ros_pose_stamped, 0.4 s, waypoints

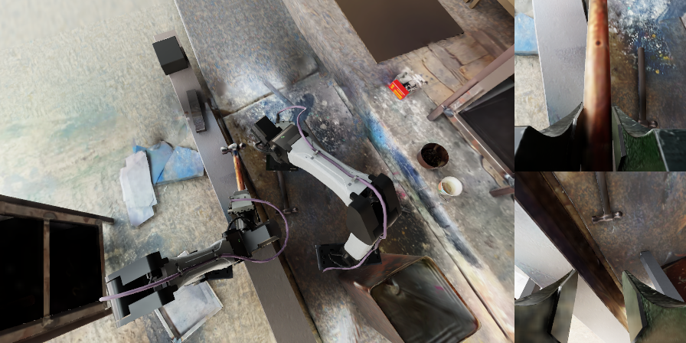R 300 -53 486, 25 -12 -96, -15 -99 8, 48. L 200 86 439, 90 7 -44, 11 -99 8, 27. Camera 40 44 1271, 31 -1 -95, -9 -100 -1
right_pose: {position: {x: 0.2998, y: -0.0525, z: 0.4858}, orientation: {x: 0.987, y: -0.068, z: 0.133, w: 0.052}}
right_gripper: {position: 0.0476}
left_pose: {position: {x: 0.2001, y: 0.0860, z: 0.4392}, orientation: {x: 0.846, y: 0.068, z: 0.529, w: 0.003}}
left_gripper: {position: 0.0272}

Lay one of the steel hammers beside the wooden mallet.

right_pose: {position: {x: 0.3174, y: -0.0750, z: 0.4345}, orientation: {x: 0.980, y: -0.036, z: 0.194, w: 0.024}}
right_gripper: {position: 0.0480}
left_pose: {position: {x: 0.2135, y: 0.1528, z: 0.4668}, orientation: {x: 0.810, y: 0.214, z: 0.541, w: -0.070}}
left_gripper: {position: 0.0000}
